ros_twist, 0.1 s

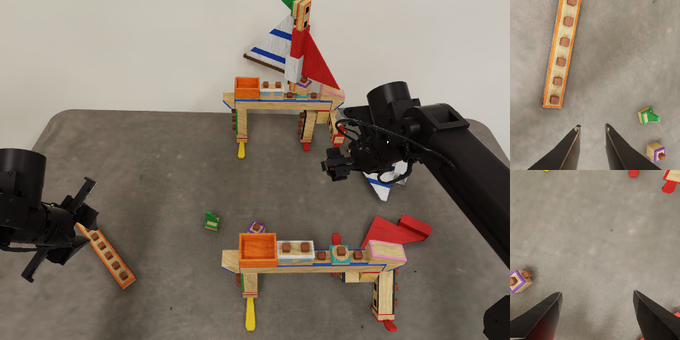R 452 -166 197, 41 27 -87, 33 -94 -13, 55. L 301 301 184, 40 -11 -91, 78 -48 40, 19. Camera 6 11 716, 65 0 -76, 2 -100 1

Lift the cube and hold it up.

right_twist: {linear: {x: -0.016, y: 0.086, z: -0.057}, angular: {x: -0.12, y: 0.07, z: 0.36}}
right_gripper: {position: 0.056}
left_twist: {linear: {x: -0.047, y: 0.025, z: -0.001}, angular: {x: 0.16, y: -0.11, z: -0.03}}
left_gripper: {position: 0.019}
